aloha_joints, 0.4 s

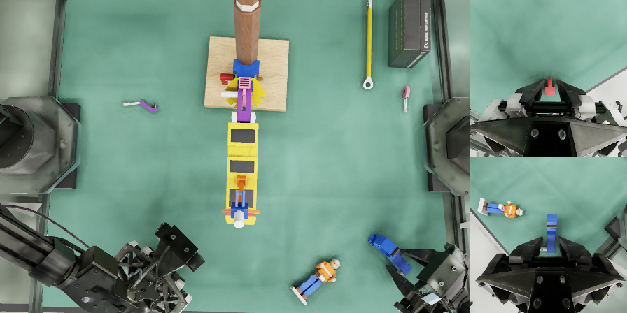R joints 75 14 35 -37 65 141, -226 -288 29, 42 44 -80, 73 -69 0, 37. L joints -45 22 20 15 51 -102, -244 163 18, 16 -14 -98, -67 -74 -1, 28. Camera -154 8 795, 17 3 -98, 1 -100 -3
[-0.785, 0.380, 0.345, 0.267, 0.883, -1.779, 0.37, 1.304, 0.241, 0.614, -0.638, 1.133, 2.463, 0.50]

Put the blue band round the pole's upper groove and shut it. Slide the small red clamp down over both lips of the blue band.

[-0.782, 0.383, 0.345, 0.262, 0.883, -1.780, 0.30, 1.296, 0.242, 0.624, -0.647, 1.124, 2.475, 0.43]
